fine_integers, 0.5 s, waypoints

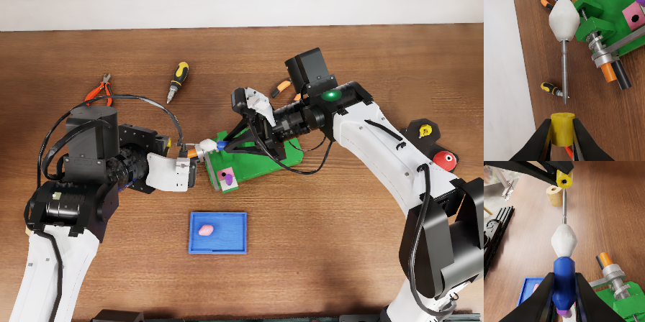R 330 50 212, -16 89 -42, 97 5 -25, 15. L 322 169 238, 62 -35 -70, -71 13 -69, 15. Camera 39 34 883, 36 0 -93, -2 -100 -1
33048,5011,21164,-15472,-13849,-7021,1519,32193,16896,23844,-15917,21183,-10166,1522

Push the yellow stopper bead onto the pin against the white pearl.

33036,5016,21175,-15462,-13849,-7023,0,32195,16376,23601,-15943,21227,-10131,0
